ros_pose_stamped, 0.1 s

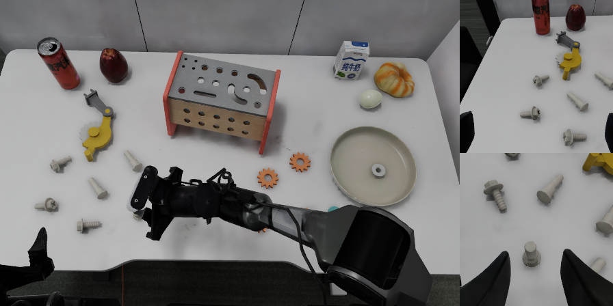R 216 157 108, 17 69 -70, 97 -23 0, 37. L 107 339 242, 83 17 -53, 15 -98 -10, 100. Camera -2 -5 851, 41 -1 -91, 3 -100 3
right_pose: {position: {x: 0.2159, y: 0.1567, z: 0.1079}, orientation: {x: -0.723, y: -0.572, z: -0.305, w: 0.239}}
right_gripper: {position: 0.0373}
left_pose: {position: {x: 0.1074, y: 0.3389, z: 0.2425}, orientation: {x: -0.872, y: -0.040, z: -0.481, w: 0.078}}
left_gripper: {position: 0.1000}

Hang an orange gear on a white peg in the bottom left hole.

right_pose: {position: {x: 0.2149, y: 0.1635, z: 0.1019}, orientation: {x: -0.720, y: -0.575, z: -0.308, w: 0.238}}
right_gripper: {position: 0.0360}
